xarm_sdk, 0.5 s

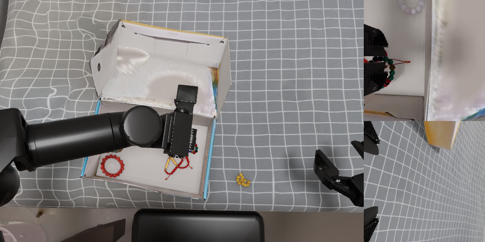R 372 -345 188, 79 19 -59, 25 -97 2, 82. L 389 52 80, 6 4 -100, -13 -99 -5, 10. Camera 292 9 856, 20 5 -98, 1 -100 -5
right.set_servo_cartesian([372.3, -344.6, 188.4, 178.4, -54.1, 15.7])
right.set_gripper_position(850)
left.set_servo_cartesian([388.6, 51.7, 80.1, -177.2, -2.8, -7.6])
left.set_gripper_position(101)

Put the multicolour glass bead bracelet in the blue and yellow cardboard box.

left.set_servo_cartesian([390.9, 50.7, 99.7, -177.3, -3.4, -7.5])
left.set_gripper_position(0)
